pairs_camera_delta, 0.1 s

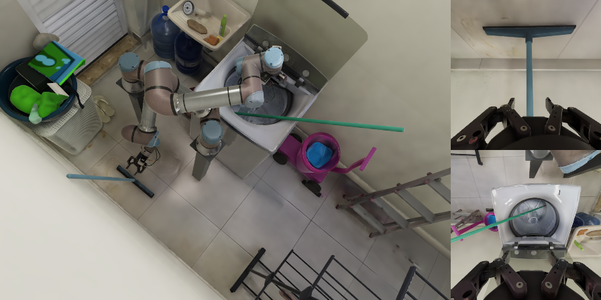R 240 -383 1373, 17 -7 98, -77 -64 9, 87. L -719 165 2079, -63 77 8, 77 64 -8, 74. Camera 2448, 16 -30 -94

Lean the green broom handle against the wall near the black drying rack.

L: position x=+3 y=-2 z=-1 rotation rx=-0.1 ry=+0.1 rz=+0.0 grip=+1
